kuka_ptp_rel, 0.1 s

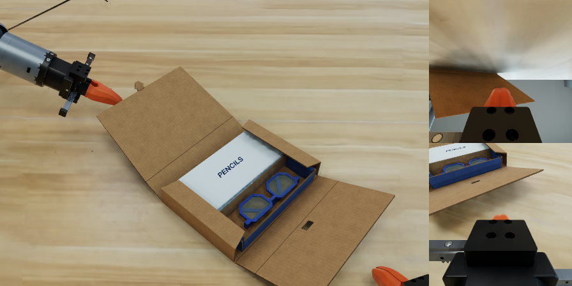R joints 100 116 -8 -34 -57 72, 171 -184 37, 80 28 -52, 33 -94 0, 0. L joints 5 150 -118 70 -60 -76, 492 232 52, -4 -87 -48, 100 -5 0, 0. Camera -62 19 521, 69 4 -72, 4 -100 -1

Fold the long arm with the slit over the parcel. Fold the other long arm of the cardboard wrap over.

R: PTP_REL {A1 -1.06, A2 1.08, A3 -0.05, A4 -2.35, A5 0.29, A6 -1.72}
L: PTP_REL {A1 -0.27, A2 -0.61, A3 2.07, A4 -1.89, A5 -0.05, A6 -0.53}
